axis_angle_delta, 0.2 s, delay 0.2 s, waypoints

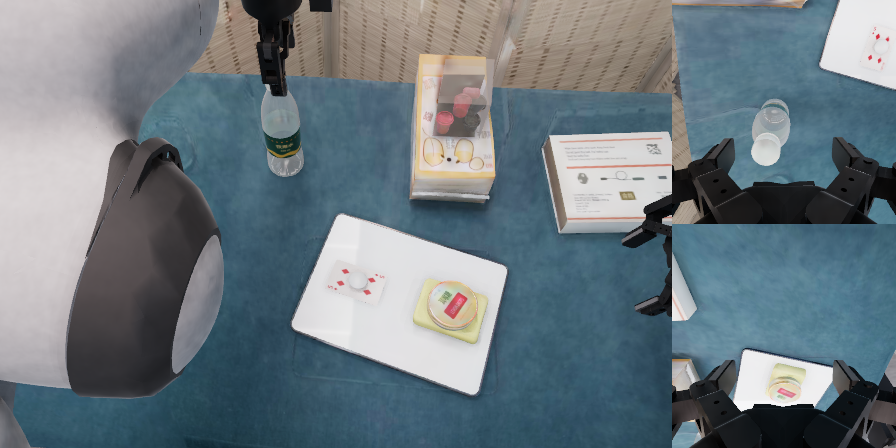R 441 -327 173, -1 34 -94, -100 -3 0, 85. L 671 152 254, 0 -4 -100, -100 -3 0, 85. Camera 90 18 832, 50 5 -86, 10 -99 0

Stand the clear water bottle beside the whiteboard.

right position: 0.0 0.0 0.0; rotation: 0.33 0.45 0.83 0.1
left position: 0.9 1.3 0.1; rotation: 1.00 0.05 0.04 1.4
